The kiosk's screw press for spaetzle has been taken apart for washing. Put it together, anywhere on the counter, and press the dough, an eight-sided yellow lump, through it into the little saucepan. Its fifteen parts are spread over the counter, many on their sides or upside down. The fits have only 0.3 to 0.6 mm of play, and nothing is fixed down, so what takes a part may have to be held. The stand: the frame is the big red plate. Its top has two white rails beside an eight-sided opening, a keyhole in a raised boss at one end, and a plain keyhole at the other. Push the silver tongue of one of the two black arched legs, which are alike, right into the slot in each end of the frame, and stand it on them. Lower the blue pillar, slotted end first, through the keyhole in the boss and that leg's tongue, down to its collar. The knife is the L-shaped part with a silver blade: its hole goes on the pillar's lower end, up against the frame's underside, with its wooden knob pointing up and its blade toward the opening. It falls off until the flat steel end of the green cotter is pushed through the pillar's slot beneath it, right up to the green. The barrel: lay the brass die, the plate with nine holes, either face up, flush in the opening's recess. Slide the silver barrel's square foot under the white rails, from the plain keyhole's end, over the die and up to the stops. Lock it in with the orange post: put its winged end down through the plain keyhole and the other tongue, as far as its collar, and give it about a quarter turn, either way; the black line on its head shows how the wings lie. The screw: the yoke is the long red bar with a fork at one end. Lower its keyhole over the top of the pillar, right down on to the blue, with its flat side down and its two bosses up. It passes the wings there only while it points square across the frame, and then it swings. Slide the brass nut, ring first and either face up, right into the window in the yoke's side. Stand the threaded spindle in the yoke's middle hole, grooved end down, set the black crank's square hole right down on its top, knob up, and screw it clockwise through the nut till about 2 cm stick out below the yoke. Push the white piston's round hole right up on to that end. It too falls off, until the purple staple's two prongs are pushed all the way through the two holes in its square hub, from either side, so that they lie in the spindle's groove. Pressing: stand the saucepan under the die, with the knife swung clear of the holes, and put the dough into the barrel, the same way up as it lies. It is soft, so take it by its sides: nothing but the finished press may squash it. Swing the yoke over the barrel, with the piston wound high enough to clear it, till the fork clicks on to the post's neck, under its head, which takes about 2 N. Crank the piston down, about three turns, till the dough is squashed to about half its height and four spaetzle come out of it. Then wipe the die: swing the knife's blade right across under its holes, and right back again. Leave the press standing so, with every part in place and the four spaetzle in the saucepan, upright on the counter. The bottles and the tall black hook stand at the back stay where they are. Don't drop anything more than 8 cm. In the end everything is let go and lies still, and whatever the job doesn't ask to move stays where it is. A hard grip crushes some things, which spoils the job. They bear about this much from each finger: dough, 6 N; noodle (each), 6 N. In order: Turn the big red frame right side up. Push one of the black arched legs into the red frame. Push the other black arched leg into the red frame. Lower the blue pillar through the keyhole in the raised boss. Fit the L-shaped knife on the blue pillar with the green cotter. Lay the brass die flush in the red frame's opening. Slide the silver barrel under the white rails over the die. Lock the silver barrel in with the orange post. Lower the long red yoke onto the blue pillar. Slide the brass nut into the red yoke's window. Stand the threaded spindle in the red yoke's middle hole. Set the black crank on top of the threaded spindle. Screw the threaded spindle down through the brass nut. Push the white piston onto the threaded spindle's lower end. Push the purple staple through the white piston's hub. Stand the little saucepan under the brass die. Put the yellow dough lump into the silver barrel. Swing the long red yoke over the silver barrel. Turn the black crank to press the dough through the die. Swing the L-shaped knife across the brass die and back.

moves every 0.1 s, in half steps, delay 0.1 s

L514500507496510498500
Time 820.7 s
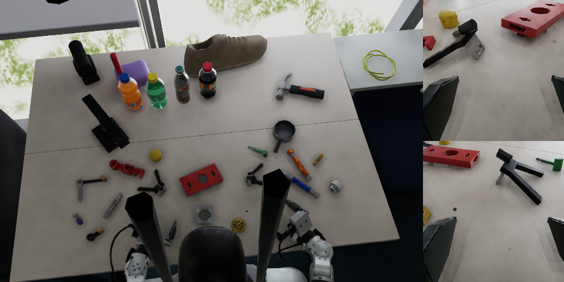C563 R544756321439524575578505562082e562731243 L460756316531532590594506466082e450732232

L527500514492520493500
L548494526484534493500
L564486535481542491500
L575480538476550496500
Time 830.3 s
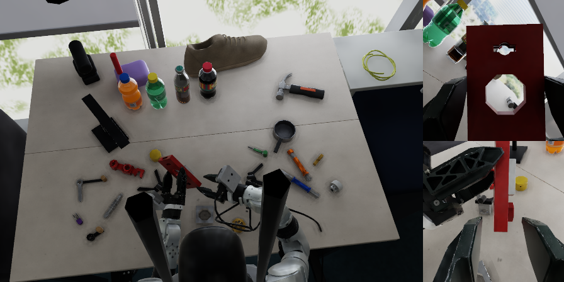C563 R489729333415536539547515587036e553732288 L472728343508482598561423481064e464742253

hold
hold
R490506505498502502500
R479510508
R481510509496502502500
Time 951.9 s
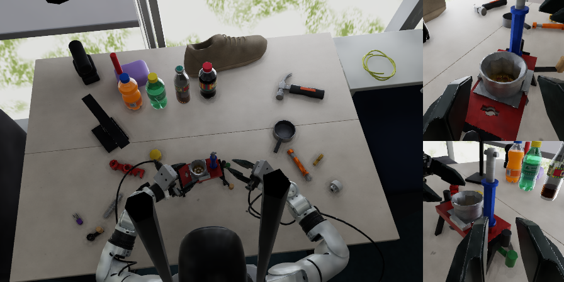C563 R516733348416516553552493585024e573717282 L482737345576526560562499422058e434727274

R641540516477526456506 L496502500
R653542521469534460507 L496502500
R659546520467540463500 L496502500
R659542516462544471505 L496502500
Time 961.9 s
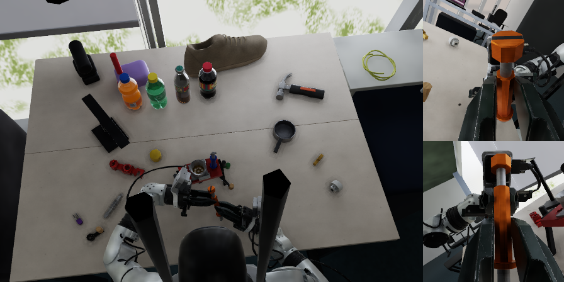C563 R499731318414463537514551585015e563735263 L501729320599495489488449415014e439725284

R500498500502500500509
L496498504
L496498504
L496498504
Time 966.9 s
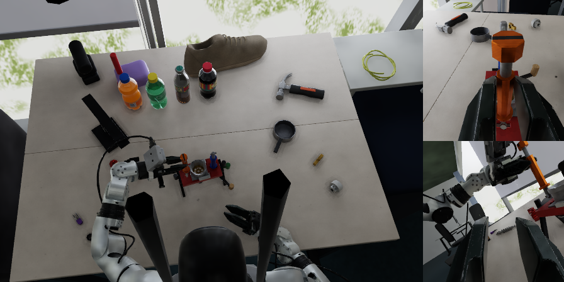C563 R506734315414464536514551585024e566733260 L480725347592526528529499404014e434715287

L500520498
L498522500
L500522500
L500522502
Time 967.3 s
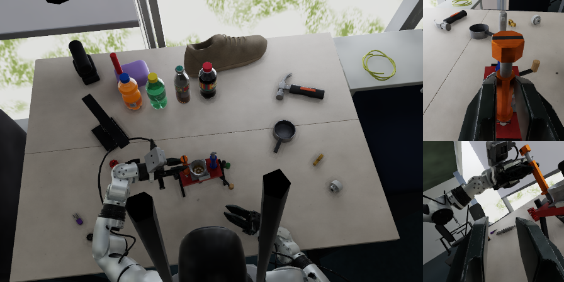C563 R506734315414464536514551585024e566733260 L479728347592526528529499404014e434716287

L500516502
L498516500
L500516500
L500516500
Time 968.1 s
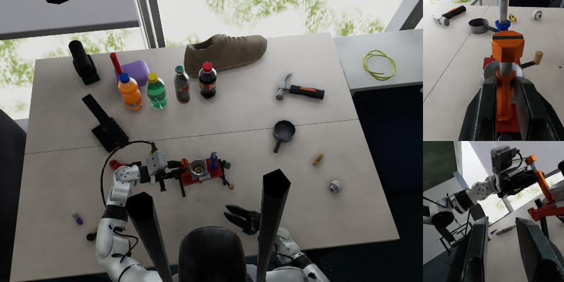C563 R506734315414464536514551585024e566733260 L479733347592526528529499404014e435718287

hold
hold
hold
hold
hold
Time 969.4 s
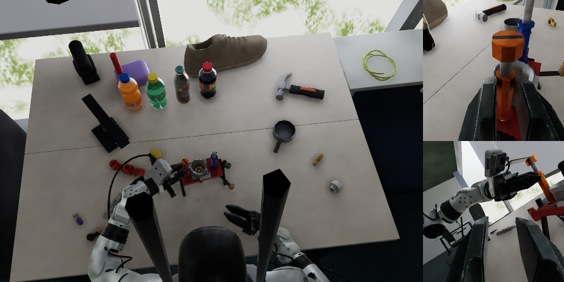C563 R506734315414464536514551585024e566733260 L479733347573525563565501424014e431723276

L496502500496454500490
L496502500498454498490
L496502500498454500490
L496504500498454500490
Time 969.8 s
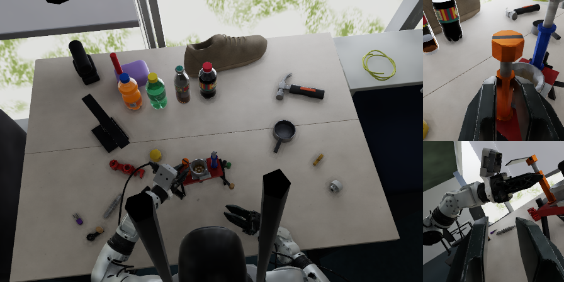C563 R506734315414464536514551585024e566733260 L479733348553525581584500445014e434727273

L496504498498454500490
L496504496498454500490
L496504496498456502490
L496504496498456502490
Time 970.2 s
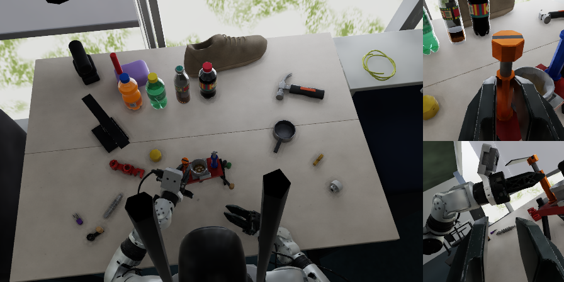C563 R506734315414464536514551585024e566733260 L479733348528525593596498471014e441732273

L496504496500456504490
L498502496500456504490
L498502496500458504490
L498502496500458504490
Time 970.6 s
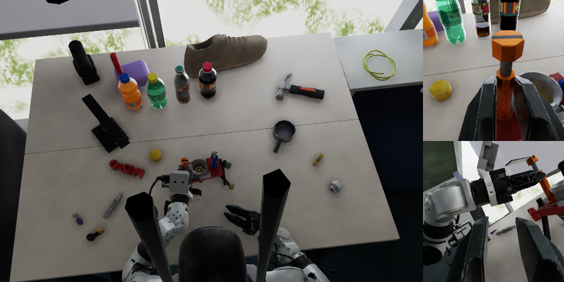C563 R506734315414464536514551585024e566733260 L478733347502526597600499498014e450737275

L498502496500464504490e560514504
L498502498500470504490e552510504
L498500498500484504490
L500500498500494504490
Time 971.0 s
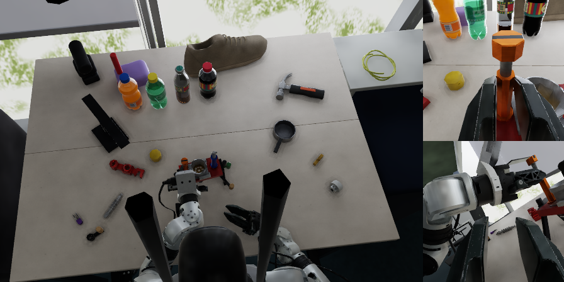C563 R506734315414464536514551585024e566733260 L478733347484526595599499517014e459739276

hold
hold
hold
hold
L500500498502498502514
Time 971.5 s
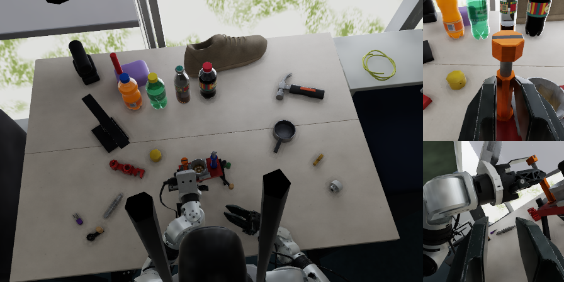C563 R506734315414464536514551585024e566733260 L478733347484526595599500517014e460739276

L502500498500500502512
L502500498500500500509
L506500498
L506498500
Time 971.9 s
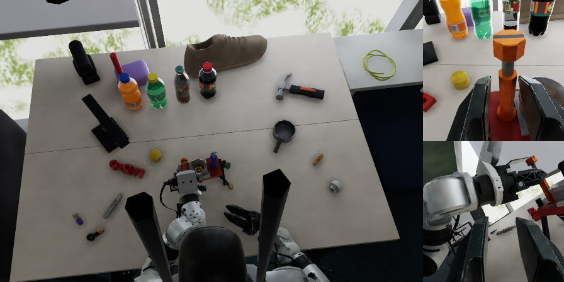C563 R506734315414464536514551585024e566733260 L477733347482525595598502518024e460739276

L504500500
L505496486
L508492473
L501498462503510520500
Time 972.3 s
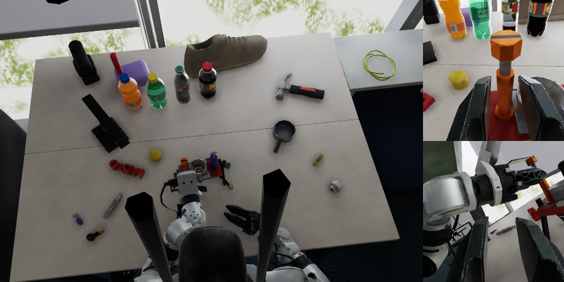C563 R506734315414464536514551585024e566733260 L478732345482525595598501518024e458739275

L495508464503518540500
L470518470507526567507
L452520476508530577507
L433518481508532585509
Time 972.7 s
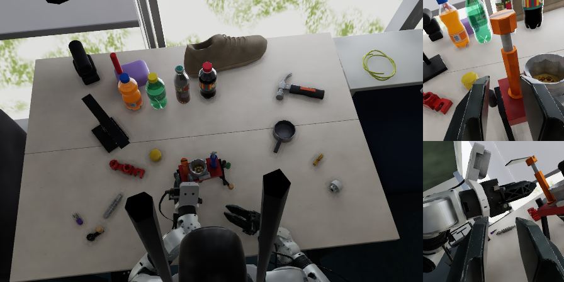C563 R506734315414464536514551585024e566733260 L473735340489518598594534505030e447735271

L435510487506534583505
L434506493500534584507
L436506499496534582505
L444508504490536581506
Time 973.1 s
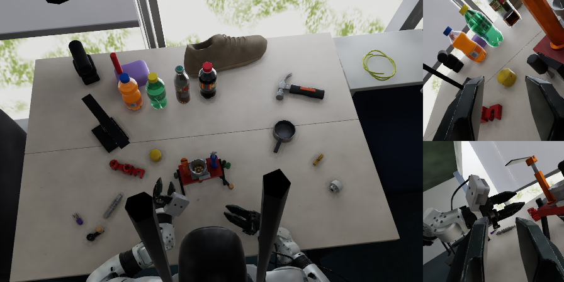C563 R506734315414464536514551585024e566733260 L459738338504519598558579483039e427718267

L441508512488536583500
L439514516482536585500
L437520517480534585500
L434522521476534586506
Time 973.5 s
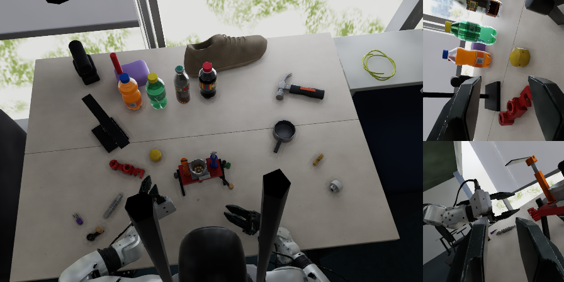C563 R506734315414464536514551585024e566733260 L451740339513532594515593466041e421705268

L432524525474532586505
L426524529473530588500
L422524530471530590500
L413522536471526592500
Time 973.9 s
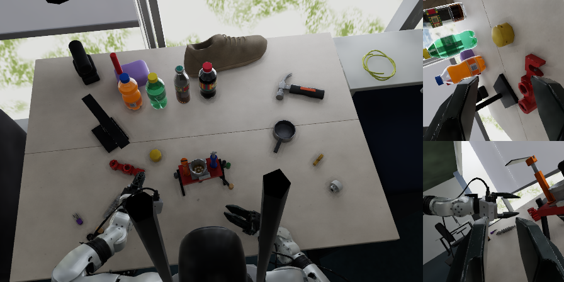C563 R506734315414464536514551585024e566733260 L442745344513555583463580453046e421698270

L409518537471524592500
L409518539469520590500
L403512539471516592500
L409510537474508584500
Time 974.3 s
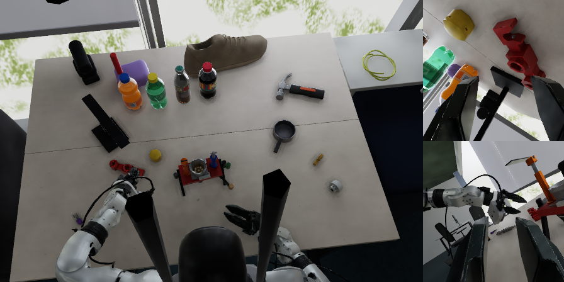C563 R506734315414464536514551585024e566733260 L432749350494571570422540453046e423698277

L415506532476504576500
L432500523486500557500
L443496516491496541500e512512521
L459490509498494522500
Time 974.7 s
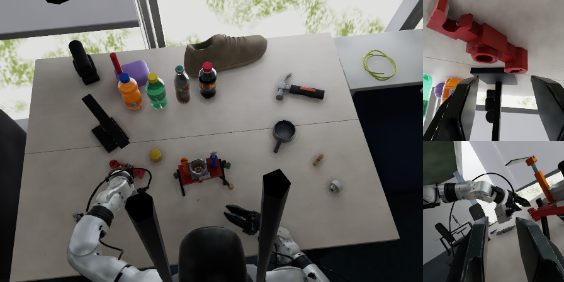C563 R506734315414464536514551585024e566733260 L424753353471573562411503455046e426700284

L473482512503494510500
L477476510508494505500
L481480509508494503500
L485480511508494501500
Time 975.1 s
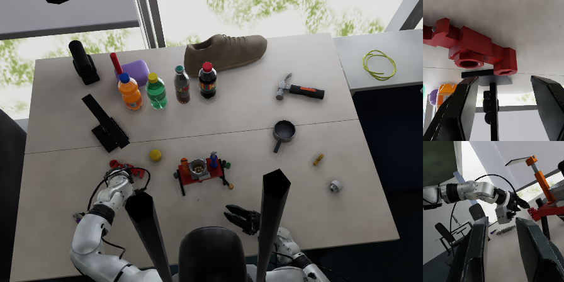C563 R506734315414464536514551585024e566733260 L422753354468573561411499455046e427701285

L483480511508494501500
L485484507506494500500
L492488505
L494492504
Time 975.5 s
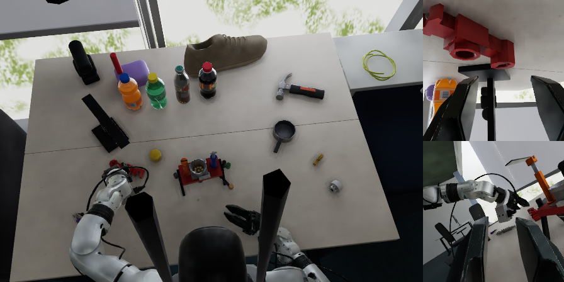C563 R506734315414464536514551585024e566733260 L421751355467571562411500453046e427701285

L496496502
hold
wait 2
L497506508
L497514514
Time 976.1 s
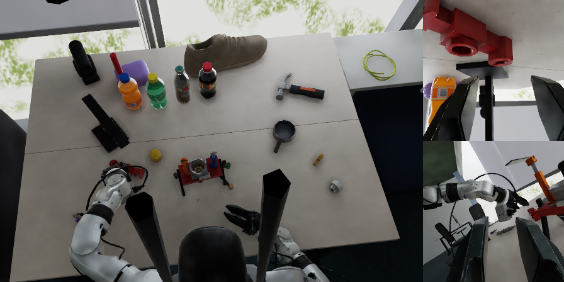C563 R506734315414464536514551585024e566733260 L420751355466571562412500452046e427701285

L495522518502502498500
L497524516
L495522512
L495522508
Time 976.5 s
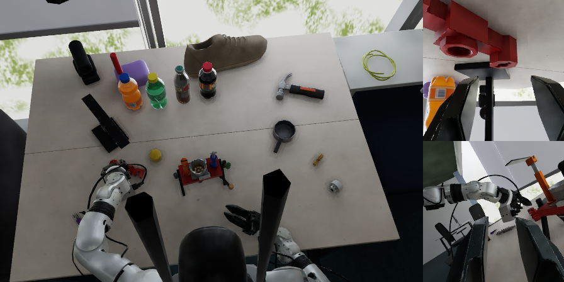C563 R506734315414464536514551585024e566733260 L419754359467570564412502453046e429703288

L495520508
L495520508
L498514506
L500512504
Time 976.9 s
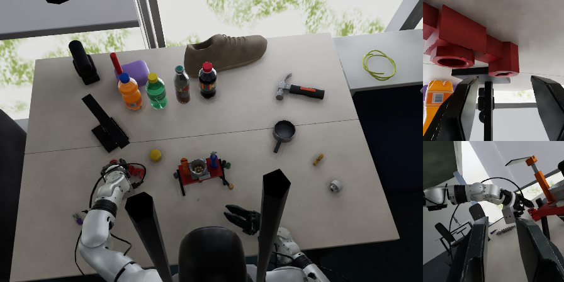C563 R506734315414464536514551585024e566733260 L418756360467570563412502452046e431705289

L500512506
L502512504498504500460
L500508500498502502460
L502504498498502502467
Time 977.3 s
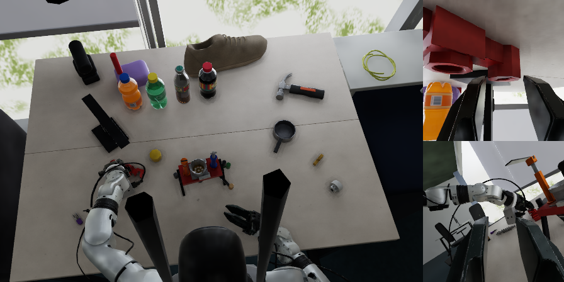C563 R506734315414464536514551585024e566733260 L418757361467570564412502453027e432705290

L502504498498502502474
L502504498498502502474
L502504498498502502474
L502504498
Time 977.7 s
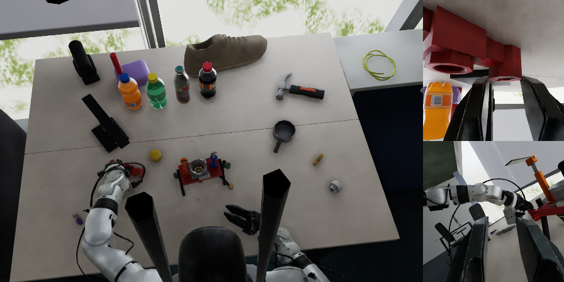C563 R506734315414464536514551585024e566733260 L418757361467570564412502453027e432705290

L502504498
L502504498
L502504498
L502504498
L502504498
L502504498
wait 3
L500490498
L500478498
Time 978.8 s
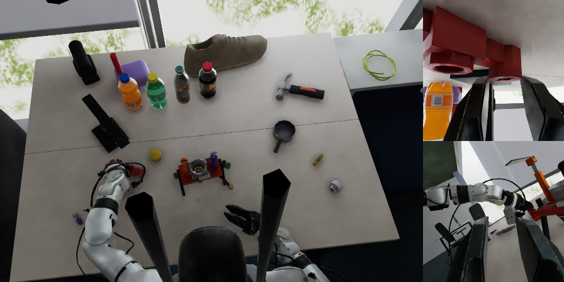C563 R506734315414464536514551585024e566733260 L418757361467570564412501453027e431705290

L513468491498510498490
L525456490502516496490
L549444482500524494490
L572438477497528492490
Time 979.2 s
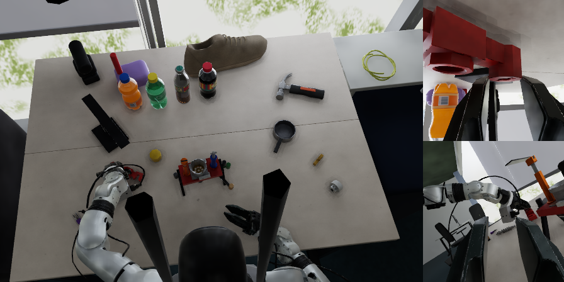C563 R506734315414464536514551585024e566733260 L420753357471572563408498461027e428701287

L584434470495528492490
L591434467491528489490
L589434466491526487490
L589432466491528487490
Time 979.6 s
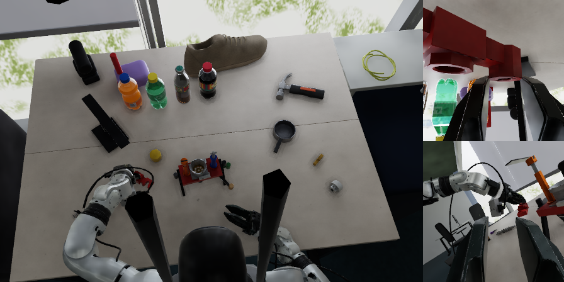C563 R506734315414464536514551585024e566733260 L434743351484578561403499477027e425694283

L593428465495530488490
L597424461497532488490
L609414462503540488490
L617406461509546491490
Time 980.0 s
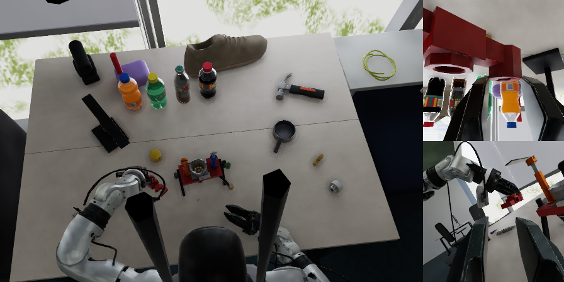C563 R506734315414464536514551585024e566733260 L452730343502580560400503499027e425688281

L619402469517552493490
L618402475522552496490
L609412490522548498490
L604422500520544499490
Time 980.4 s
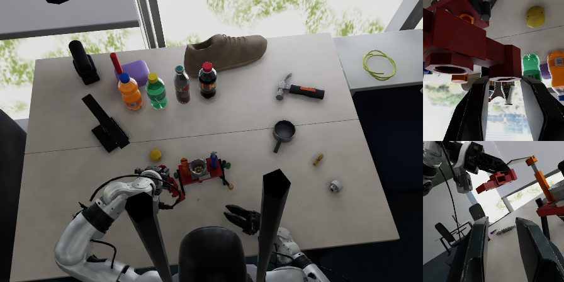C563 R506734315414464536514551585024e566733260 L470716340520574564404502528027e427685284

L601434516514536499490e544492561
L600442529512530499490e557492568
L599456543508520495490
L590468553508514495490
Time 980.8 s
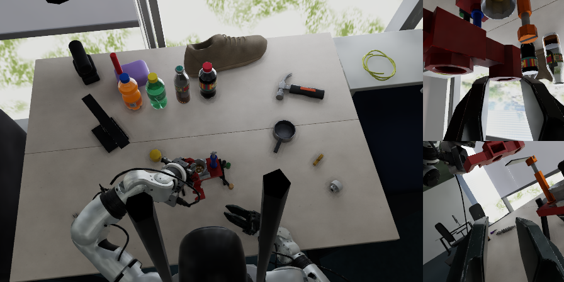C563 R506734315414464536514551585024e566733260 L491708344534570563413498549027e437683295

L574490552504506494490
L557502546
L538506533
L526504524504498494490
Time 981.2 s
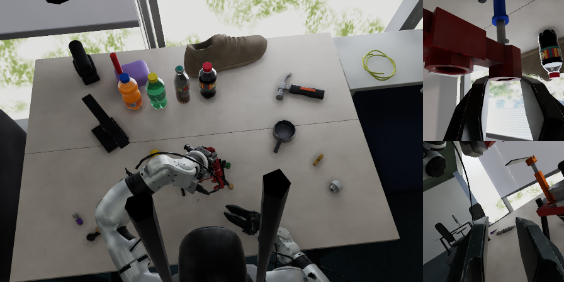C563 R506734315414464536514551585024e566733260 L500711350535571561415498552027e445684301

L513494513504498494490
L508492507
L504488504502498494490
L506486504502500494490
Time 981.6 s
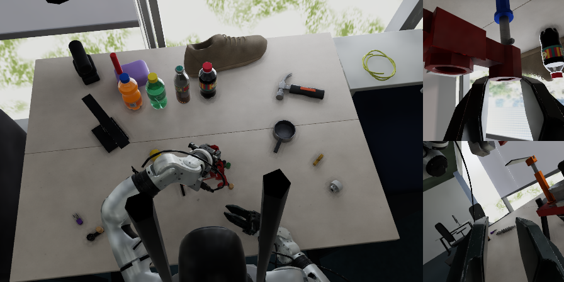C563 R506734315414464536514551585024e566733260 L501712351534570563414497551027e447684302

L506488502502500494490
L506488502500500494490
L506488500
L504490500
L504492500
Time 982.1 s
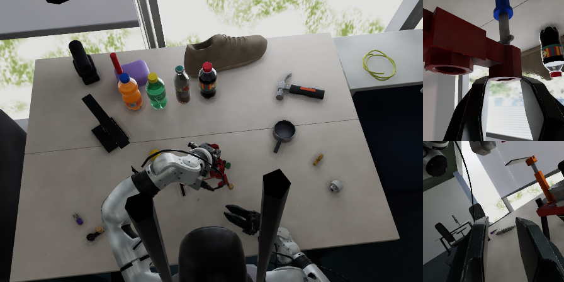C563 R506734315414464536514551585024e566733260 L501711352535569563414498551027e447684302

L502494500
L500496500
hold
hold
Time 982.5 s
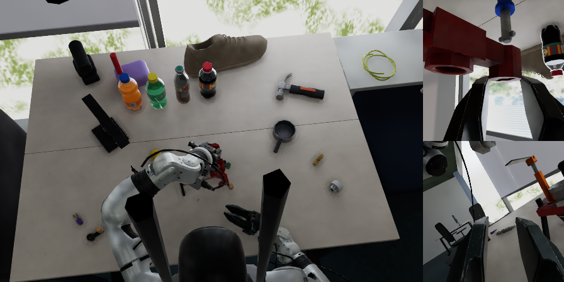C563 R506734315414464536514551585024e566733260 L501710352536569563414499551027e447684302

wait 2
L498504502498498498490
L496506504494498496490
L496508506494498496490
L494514506492498495490
L494518504
L494518504
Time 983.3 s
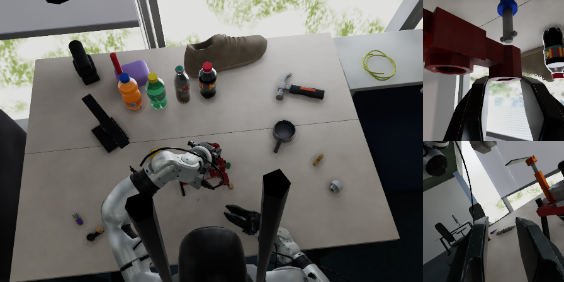C563 R506734315414464536514551585024e566733260 L501711352538570560414503551027e447685302

L494518504
L496518504
L498518502
L498516502
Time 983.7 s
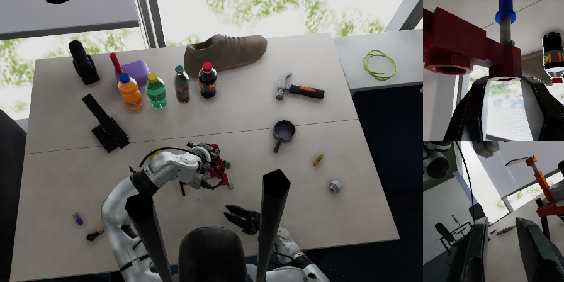C563 R506734315414464536514551585024e566733260 L501713352538570561413504550027e447686302

L498514502
L496510502
L498510500
L498508500
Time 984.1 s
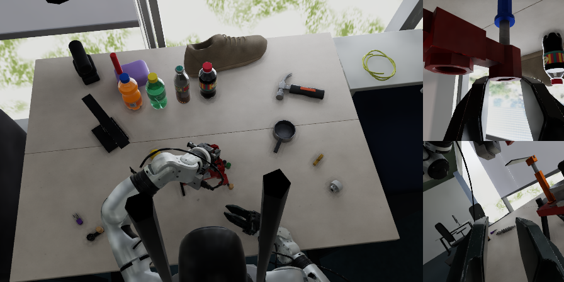C563 R506734315414464536514551585024e566733260 L501714352538570561414504550027e447686303

L496508502
L496508502
L498508502
L498506500
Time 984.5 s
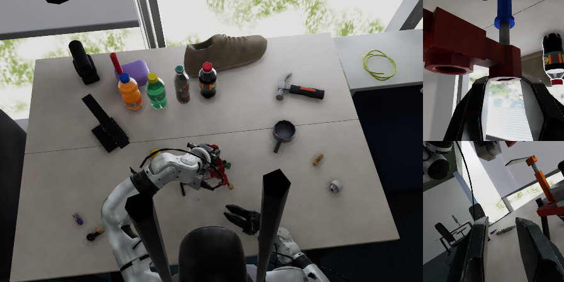C563 R506734315414464536514551585024e566733260 L500715353538570561413503550027e446687303

hold
hold
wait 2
L500510500
L500520500
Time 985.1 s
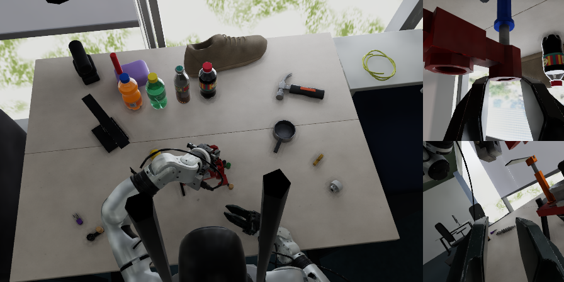C563 R506734315414464536514551585024e566733260 L500715352538570561413503550027e446687303

L502516500
L502514502
L502514500
L502518500
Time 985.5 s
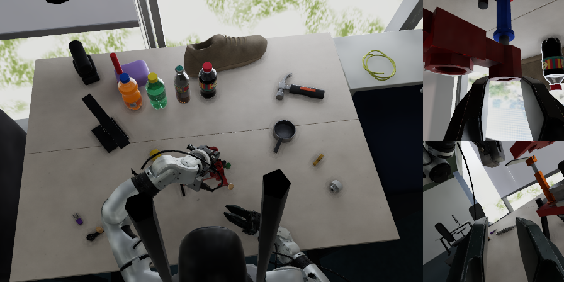C563 R506734315414464536514551585024e566733260 L500719353537570561413504549027e446689303

L504512498
L502512500
L504514498
L504512498
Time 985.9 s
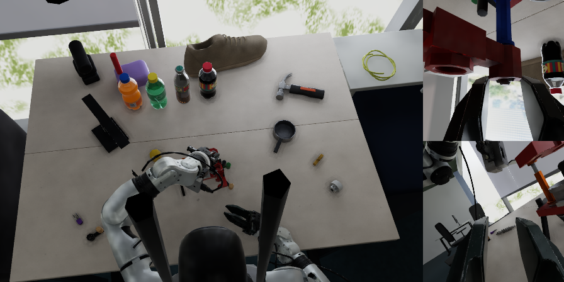C563 R506734315414464536514551585024e566733260 L500721353537570561413504549027e446690303

L504506498
L502506498
L500506498
L500506498
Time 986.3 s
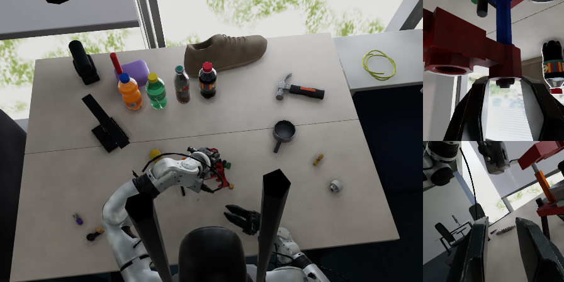C563 R506734315414464536514551585024e566733260 L500721353538569561413504549027e445691302

L500506498
L500504498
L500504498
L500504498
L500504496
L500504496
L500504498
L500504498
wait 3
L500502498502514502490
L500502496504528502490
L500502496504538502490
L502502496502542504490
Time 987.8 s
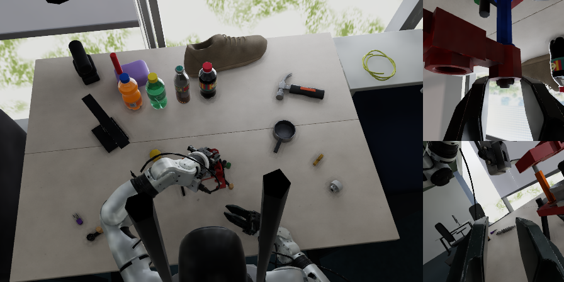C563 R506734315414464536514551585024e566733260 L501721352545568557420502560027e445690302

L502502498500536504490
L500504498500530504490
L498502498500516502490
L500502498500508502490
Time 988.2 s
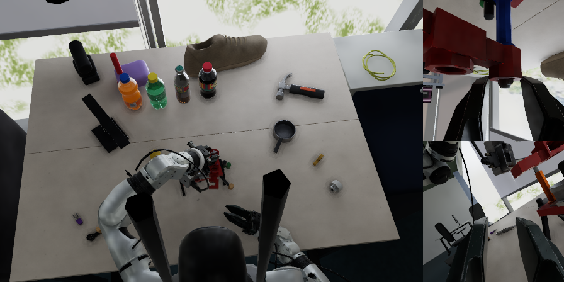C563 R506734315414464536514551585024e566733260 L501721352554569549432501574027e444689302

hold
hold
hold
R512504507492516493500
